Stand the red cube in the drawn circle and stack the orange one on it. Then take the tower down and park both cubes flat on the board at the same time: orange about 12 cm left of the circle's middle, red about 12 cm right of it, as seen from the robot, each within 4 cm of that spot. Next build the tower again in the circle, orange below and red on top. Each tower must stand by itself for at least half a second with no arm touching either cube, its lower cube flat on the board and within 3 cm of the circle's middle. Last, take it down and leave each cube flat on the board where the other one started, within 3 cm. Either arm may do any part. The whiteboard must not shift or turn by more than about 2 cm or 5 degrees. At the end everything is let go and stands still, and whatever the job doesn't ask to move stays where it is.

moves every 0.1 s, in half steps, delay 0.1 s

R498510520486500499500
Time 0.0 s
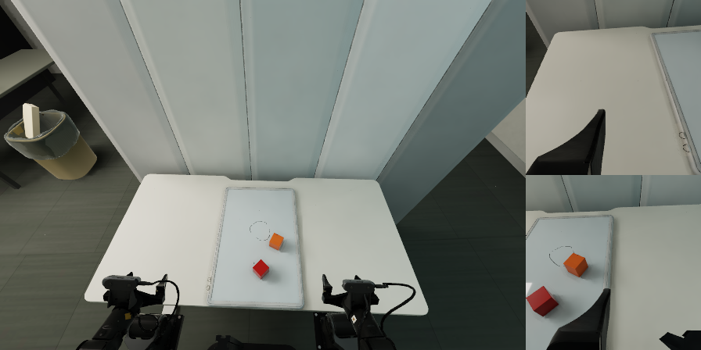C550 R561685298497553585600507499100 L410679299499555584600508496100

R498520540470498498500
R497526563462498498500
R497522575462498498500
R484520578466492497500
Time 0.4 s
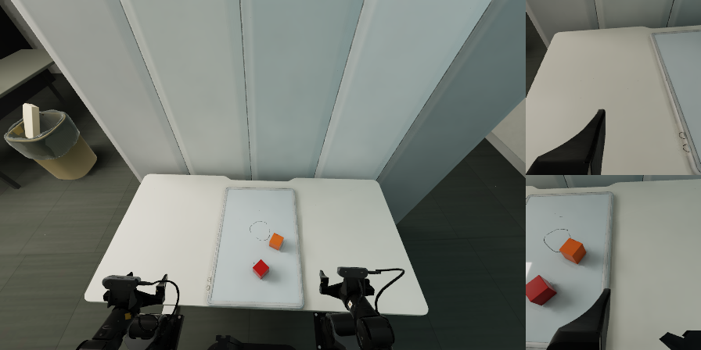C550 R561690304497568573600507499100 L410679299499555584600508496100

R473520580468486495500
R478512557482486498500
R463510550488480498500
R447514548486474497500
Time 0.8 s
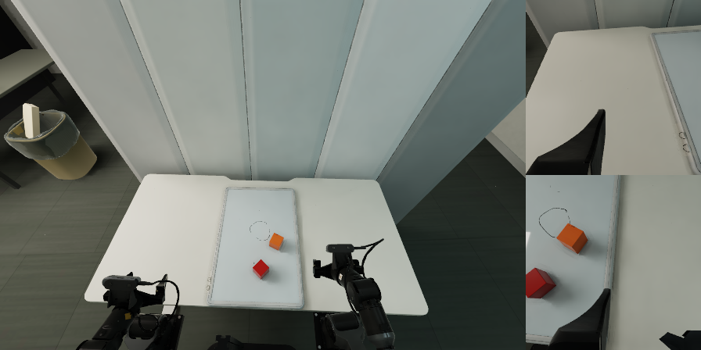C550 R557694314494581559600505504100 L410679299499555584600508496100

R453510541490478498500
R447512538491478496500
R439516536491476496500
R444514531493478496500
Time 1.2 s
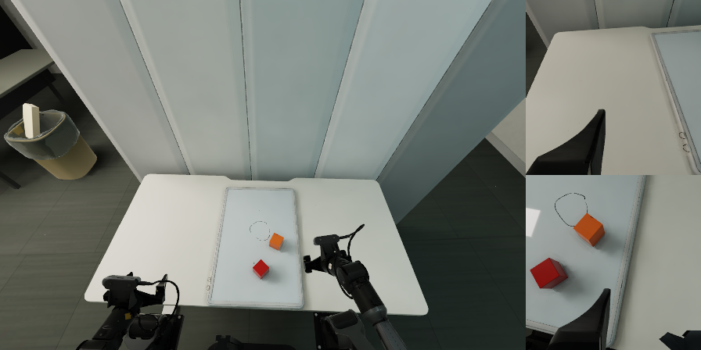C550 R548697319487586549598505518100 L410679299499555584600508496100

R439516528495476497500
R430518524495474495500
R432518523495474495500
R429520518495476495500
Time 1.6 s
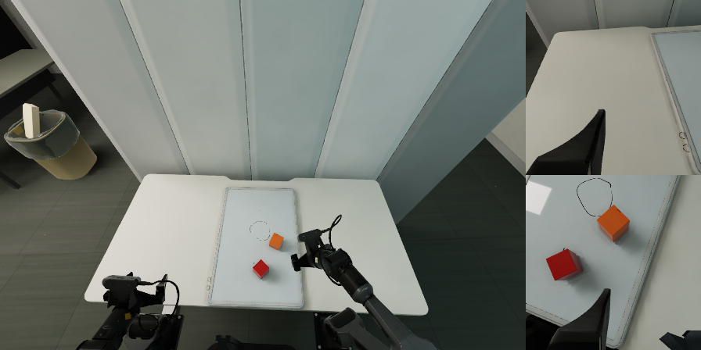C550 R538701322482589541595504532100 L410679299499555584600508496100

R425524515495474495500
R422524512495474495500
R421528508495474495500
R420530504497476495500
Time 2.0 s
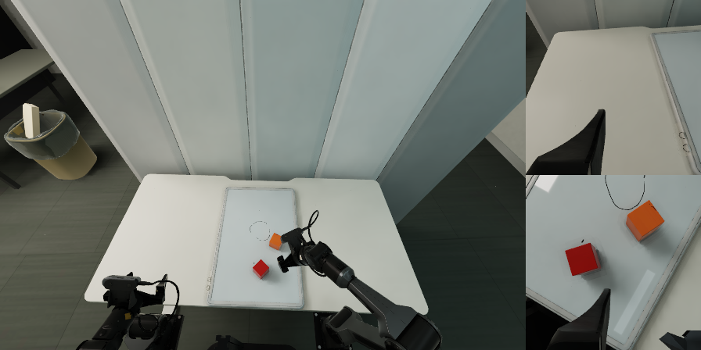C550 R526706323480592532589503546100 L410679299499555584600508496100

R420532502497476495500
R420536500497476493500
R421538498497476493500
R423540496497478493500
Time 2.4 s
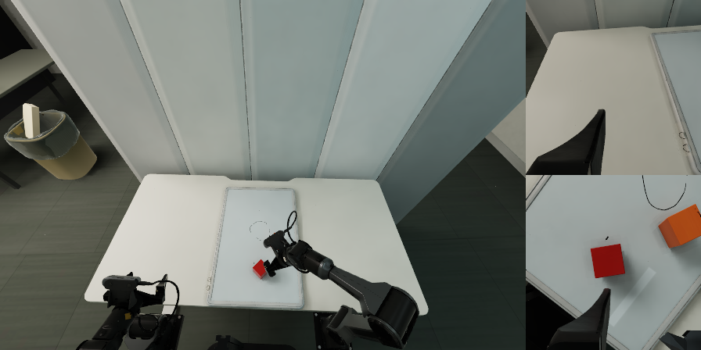C550 R513712321480595525582502558100 L410679299499555584600508496100

R431540496497482495500
R443536498499486496500
R453532500498488498500
R460526504500492498500
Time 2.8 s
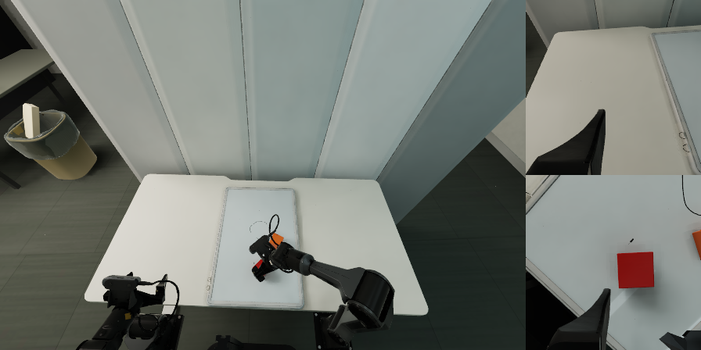C550 R503719319482596520575501566100 L410679299499555584600508496100

R473516505502494500500
R478514508502496500500
R481514510
R481514510500498498500
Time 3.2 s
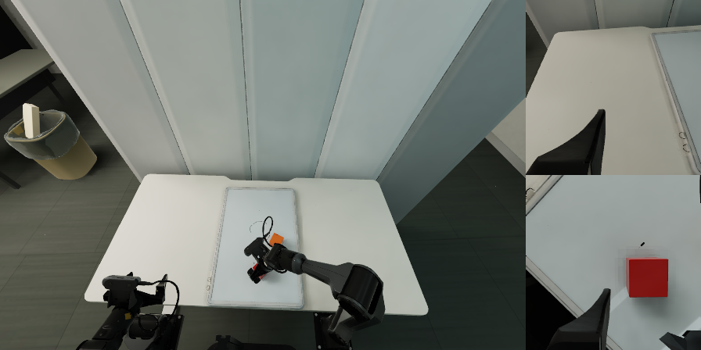C550 R500723319482597518574501568100 L410679299499555584600508496100

R482514509
R482514509
R486516509500496498500
R486514509
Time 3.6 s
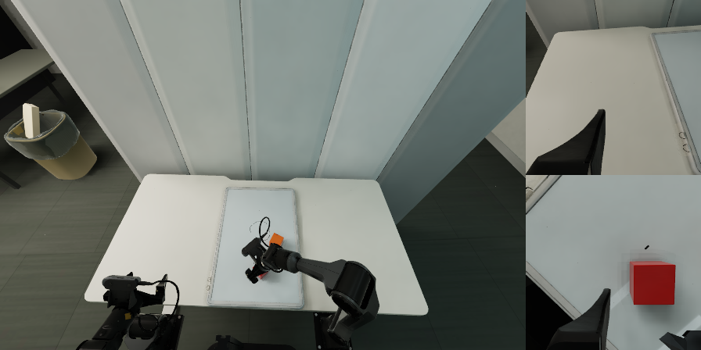C550 R498725319484597517573500568100 L410679299499555584600508496100

R488508510
R490502508
R491500506
R493500507
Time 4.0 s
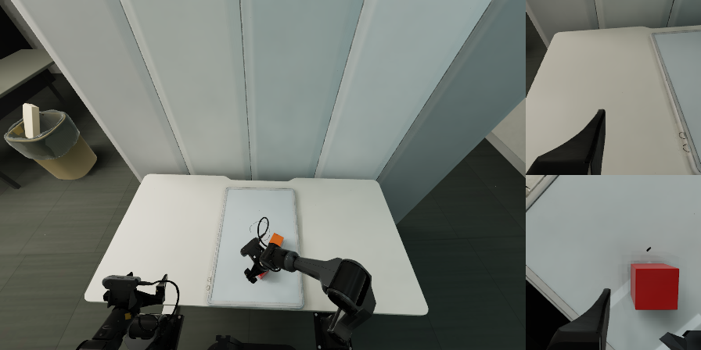C550 R497726320484597517573500568100 L410679299499555584600508496100

R493500505
R493500507
R495500505
R497500504
hold
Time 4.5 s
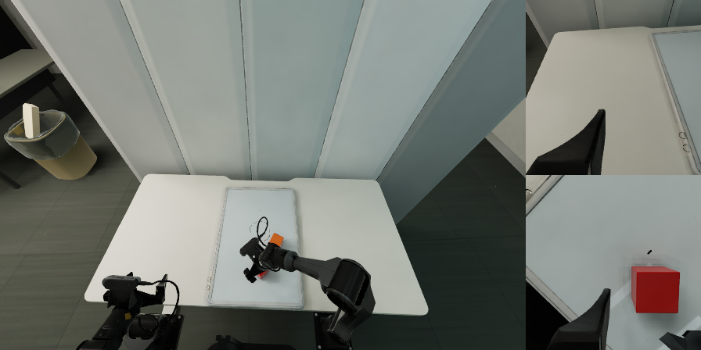C550 R496726320484597517573500569100 L410679299499555584600508496100

hold
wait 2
R504530501500500500495
R508558502500498500495
R510574500500500500490
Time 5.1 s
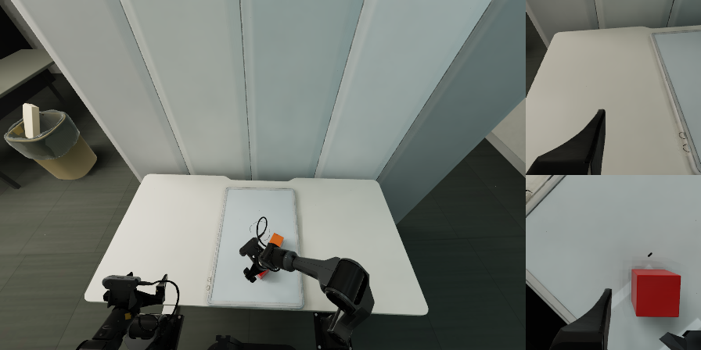C550 R495728321483597518572500570097 L410679299499555584600508496100

R513578499498500500490
R510556500498502500490
R510536500498504500490
R510518500498504500490
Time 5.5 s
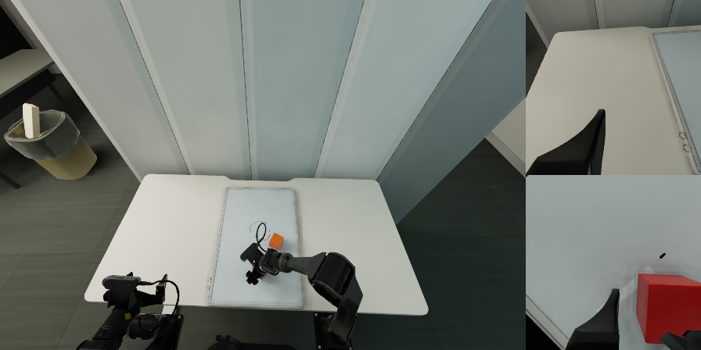C550 R495739321482597518570500572082 L410679299499555584600508496100

R510510500498504500490
R513508499498504498490
R513506497498506498490
R513506497498506498490
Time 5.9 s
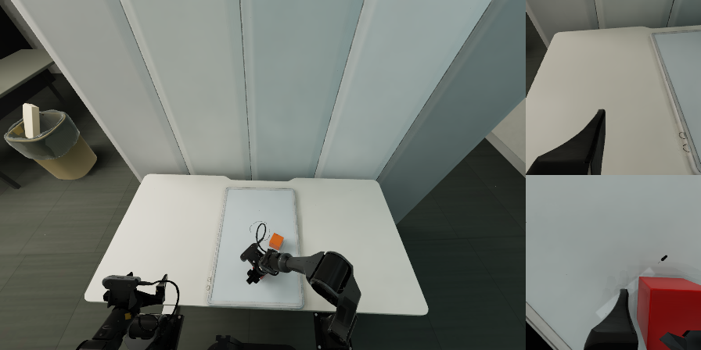C550 R495740321482597518570500572066 L410679299499555584600508496100

R511506496498504498490
R509504498498502500490
R504502499498502500490
R502482500498502500490
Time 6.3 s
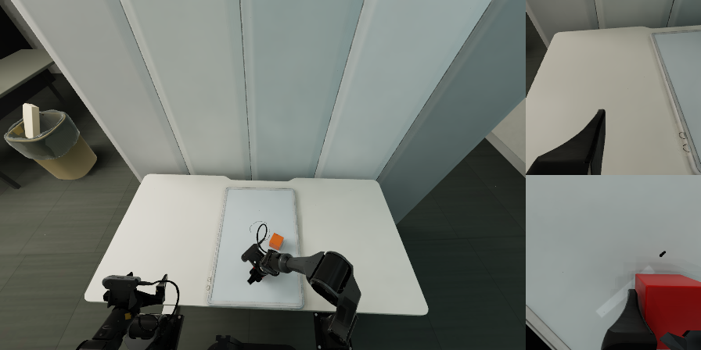C550 R497741321483597518571499571051 L410679299499555584600508496100

R502464502500500500490
R500436518500500500495
R497414536502500502495
R494420560502500502495
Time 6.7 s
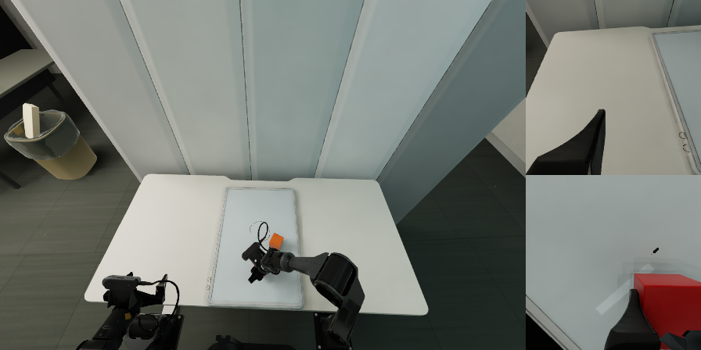C550 R497736322484597517571499570050 L410679299499555584600508496100

R495438573500500502505
R498452579
R499470555
R499482555
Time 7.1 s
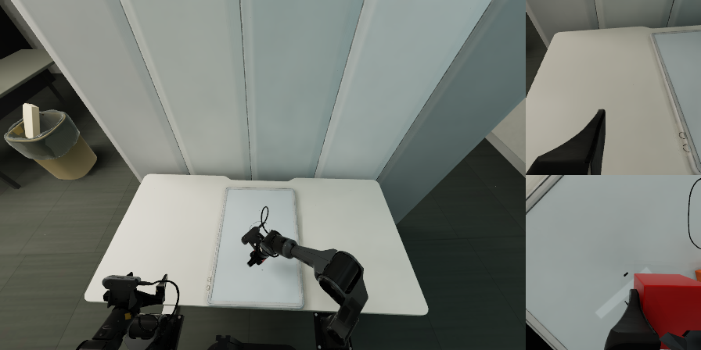C550 R497727334483597518572500570050 L410679299499555584600508496100

R497490565
R496492581
R496490560
R498492561
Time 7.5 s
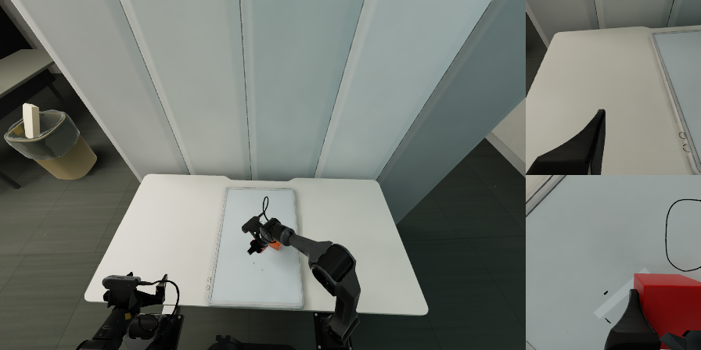C550 R497726345483597518572500570050 L410679299499555584600508496100

R496496569
R495496583
R498494559
R497506555
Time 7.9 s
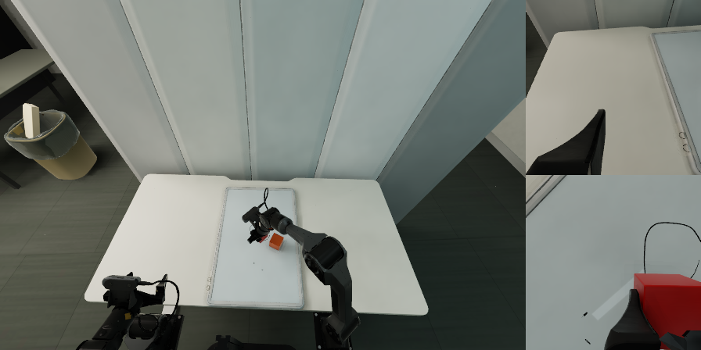C550 R496727357483597518572500570050 L410679299499555584600508496100

R496514556
R496514550
R498520538
R496524528
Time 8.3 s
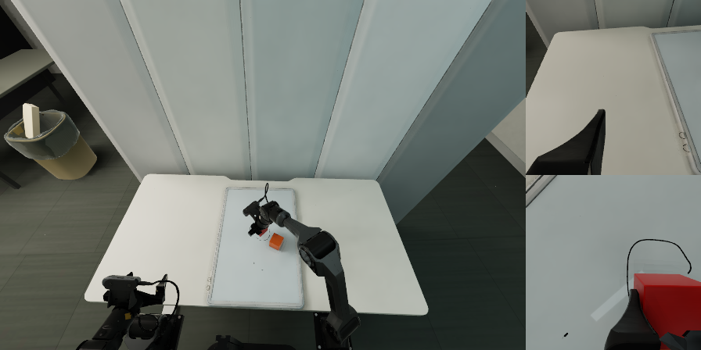C550 R497731365484597517572500570050 L410679299499555584600508496100

R495522524
R494518519
R490512516
R491508514505500503500
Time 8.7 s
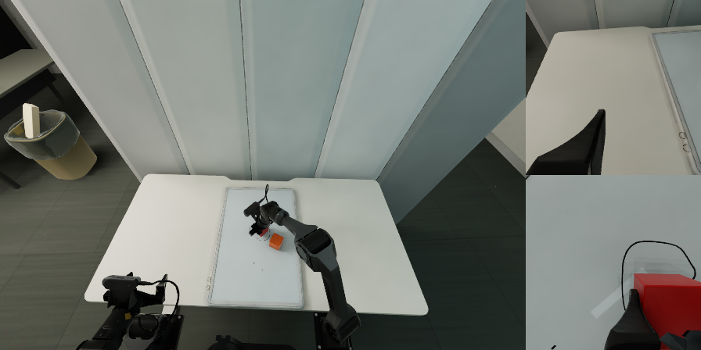C550 R497737367485598515571500570050 L410679299499555584600508496100

R491504514505500503500
R492504511
R492506509
R494508507
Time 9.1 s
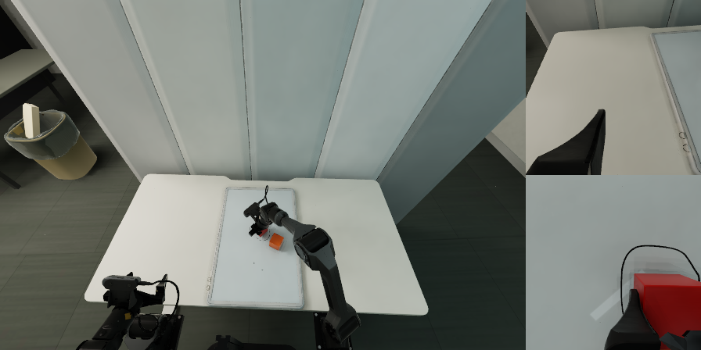C550 R497739368484597516571500570050 L410679299499555584600508496100

R495506505
R495500503
R498498502
hold
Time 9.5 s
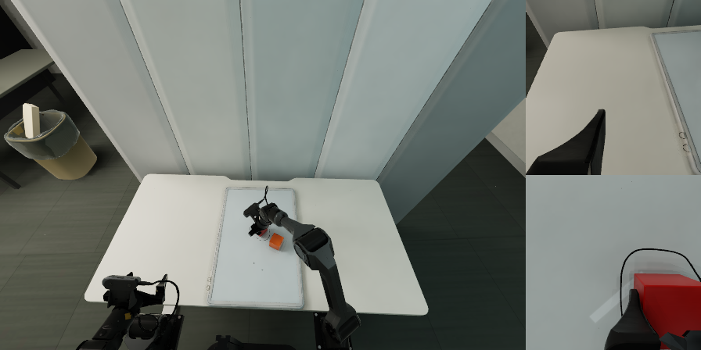C550 R496741369484597517571500570050 L410679299499555584600508496100

hold
hold
R498484500500500502540
R498470500500500502540
R506450493500498502536
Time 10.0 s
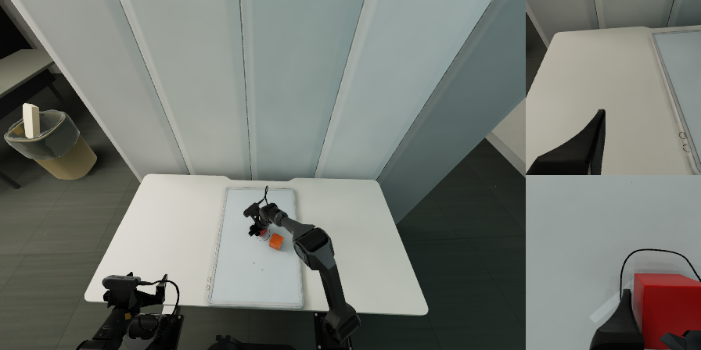C550 R496740369484597517571500570073 L410679299499555584600508496100

R513434486500498502516
R528436471503486507505
R541450458506474509500
R545470450510466512500
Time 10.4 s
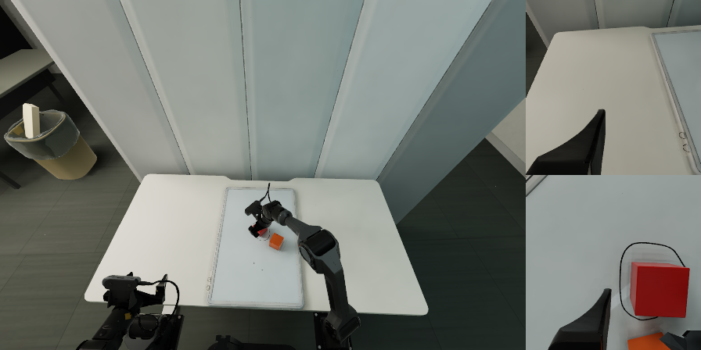C550 R499732366481597517568501573099 L410679299499555584600508496100

R541480458513462517500
R534484462513464517500
R531486470511470515500
R524486474510476512500
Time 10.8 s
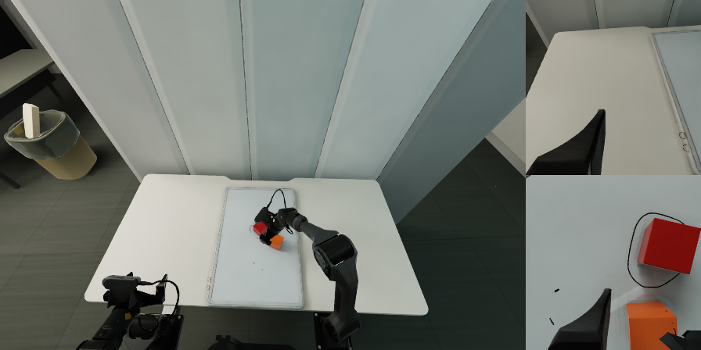C550 R507730358470594516552503585099 L410679299499555584600508496100

R516488483508484510500
R513490486507490506500
R511492488505494503500
R510492490
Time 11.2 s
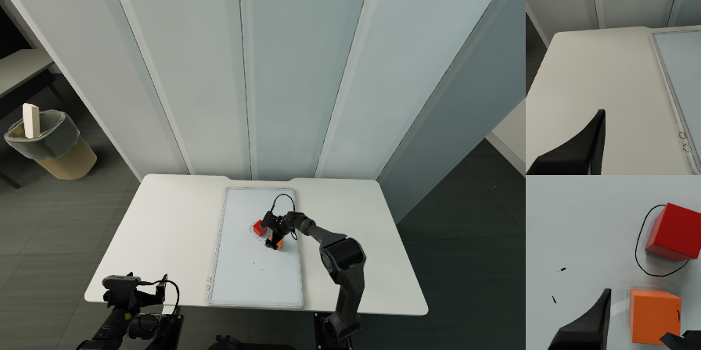C550 R510730354464592516544502590099 L410679299499555584600508496100

R510492490
R512492490
R512492490503498505500
R509492494
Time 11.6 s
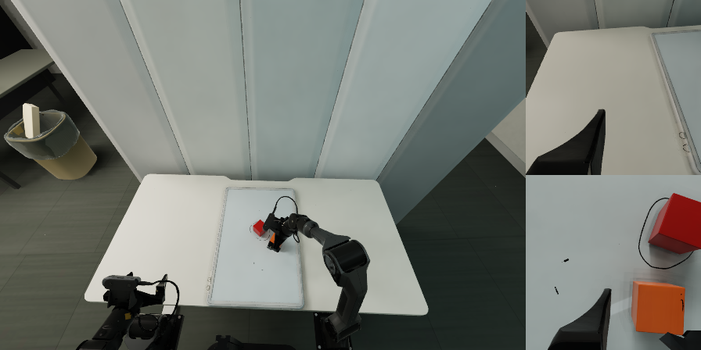C550 R512730352464592516543501590099 L410679299499555584600508496100

R503492496
R500492500
R498492502
R498492502
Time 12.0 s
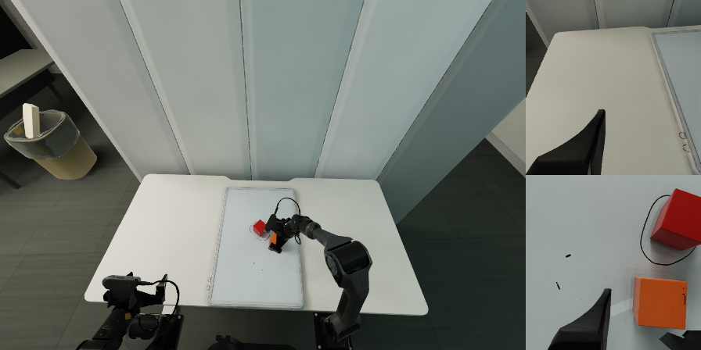C550 R513730351463591516542501591099 L410679299499555584600508496100

R498492502
R500492502
R500492502
R500496502
hold
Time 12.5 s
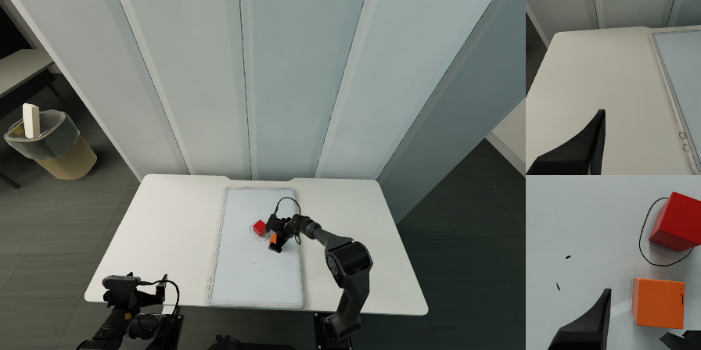C550 R513729351462591517543501590099 L410679299499555584600508496100

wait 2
R506524501498506500495
R511548504498512500495
R512566502500512500490
R510572502498510498490
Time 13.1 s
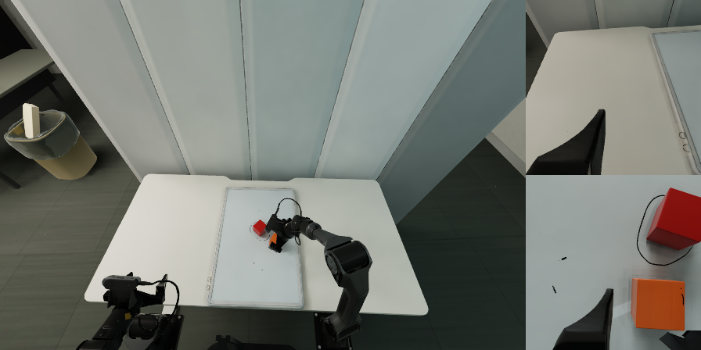C550 R514732351462591518546501589093 L410679299499555584600508496100

R506554501498506498490
R504538501500502498490
R502522498500500498490
R503516496498500500490
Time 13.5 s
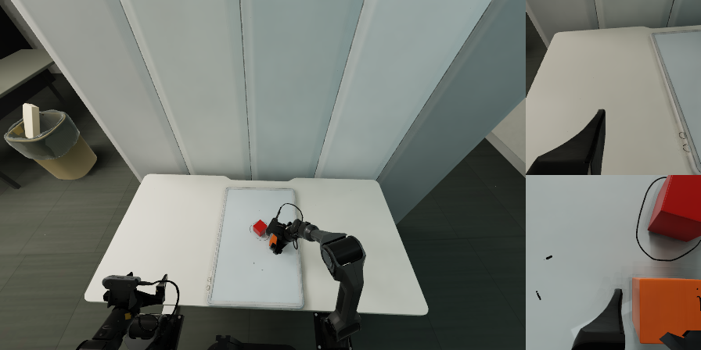C550 R514739352463591520548501588077 L410679299499555584600508496100

R503512496498500500490
R503512496498500500490
R503512495496500497490
R503512495496502497490
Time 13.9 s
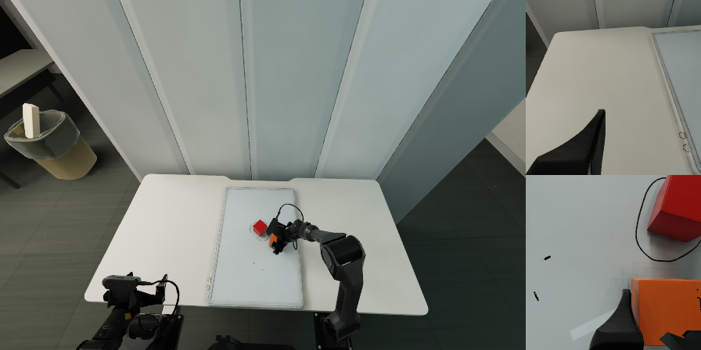C550 R514739352462590520548501588062 L410679299499555584600508496100

R503510496498500498490
R501506496498500498490
R498484498500500500490
R498464500500500500490
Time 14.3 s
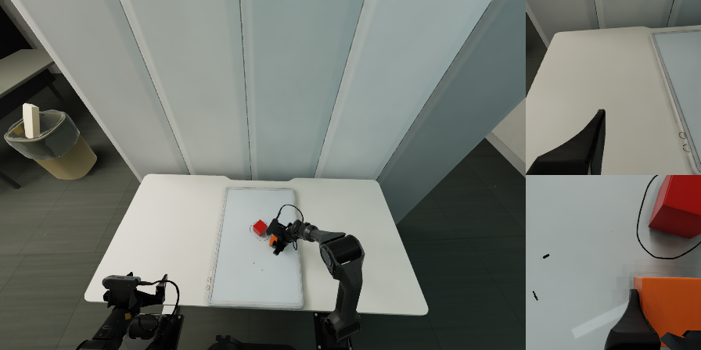C550 R515740352463591519549501587050 L410679299499555584600508496100

R493436505500506500495
R485410511500512500495
R460398535502522502495
R438398553502528502505
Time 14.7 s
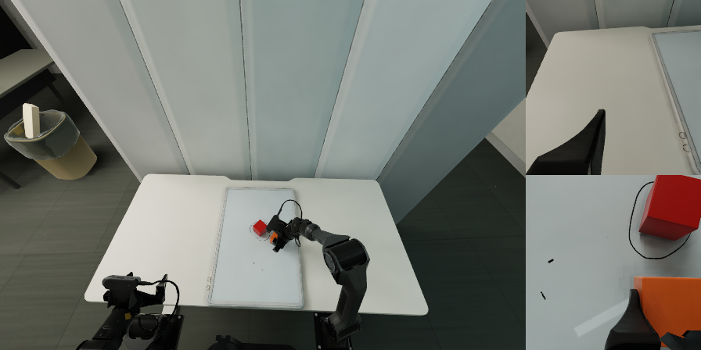C550 R515733353466592521554501584050 L410679299499555584600508496100

R428428561502530502500
R433458558502526500500
R451484541500518500500
R461496531498512500500
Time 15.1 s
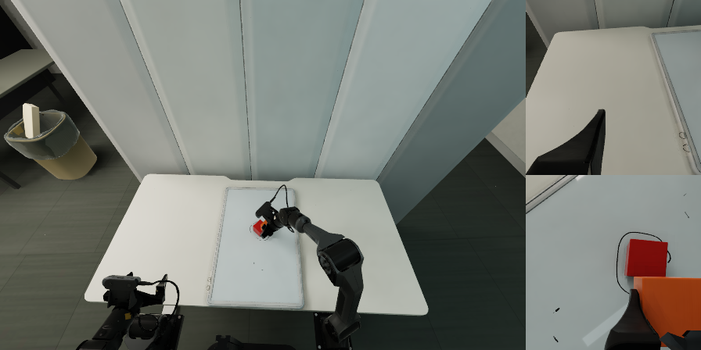C550 R504723363469591527566500575050 L410679299499555584600508496100

R463498529500510500500
R466496528500508500500
R471498523
R476500516
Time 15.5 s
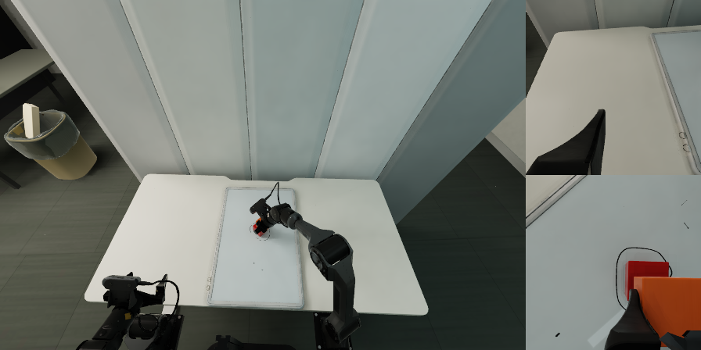C550 R500725367471592527571501571050 L410679299499555584600508496100

R481500512502502502500
R483498511
R486498509
R488498510
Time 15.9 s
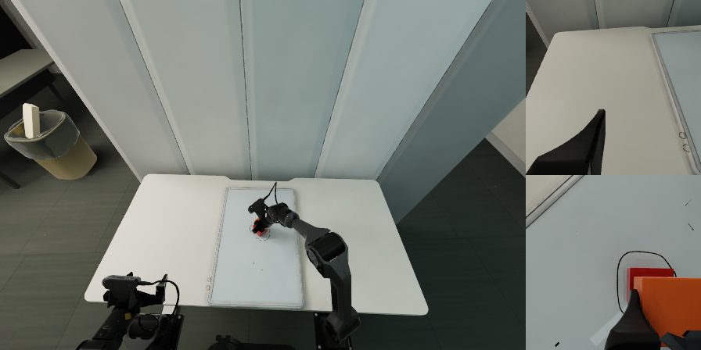C550 R498728368472592526572502570050 L410679299499555584600508496100

R488500510505500503500
R488502508
R489500504
R491500502
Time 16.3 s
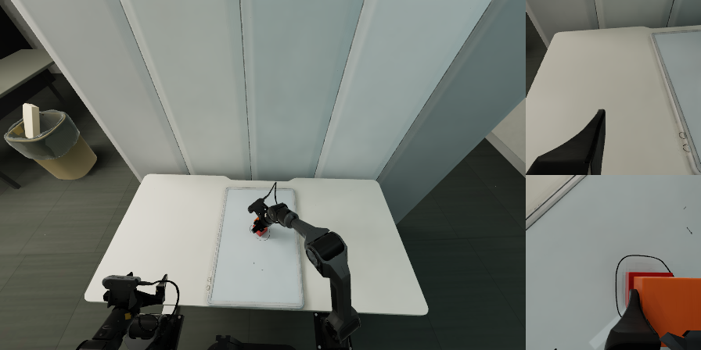C550 R498728369472592528572501570050 L410679299499555584600508496100

R492500500
R492500498
R492500498
R494500499
R496500499
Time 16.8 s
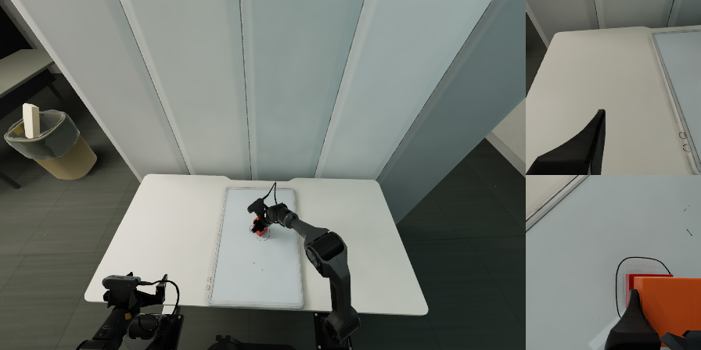C550 R497728369471591529572501570050 L410679299499555584600508496100

hold
hold
R498500500500500500540
R498500500500500500540
R500498500500500500536
